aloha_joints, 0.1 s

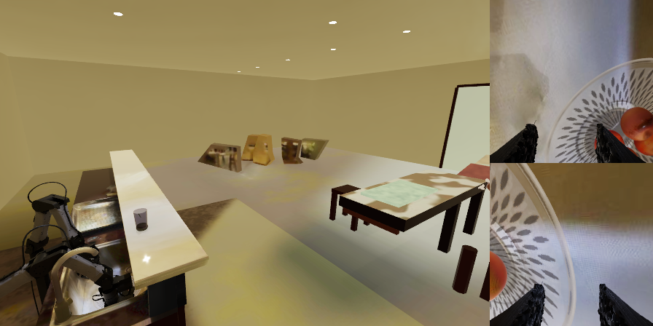R joints 16 156 106 -37 -22 8, 440 -37 -152, -6 37 -93, 14 -92 -37, 39. L joints -21 113 39 0 -14 -117, 299 154 -92, 31 12 -94, 94 11 32, 41. Camera 849 -1144 848, 23 94 -24, 97 -24 0
[-0.366, 1.981, 0.672, -0.006, -0.239, -2.039, 0.44, 0.280, 2.717, 1.848, -0.650, -0.382, 0.136, 0.41]

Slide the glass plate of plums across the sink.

[-0.366, 1.981, 0.672, -0.006, -0.239, -2.039, 0.44, 0.285, 2.721, 1.858, -0.655, -0.378, 0.144, 0.41]
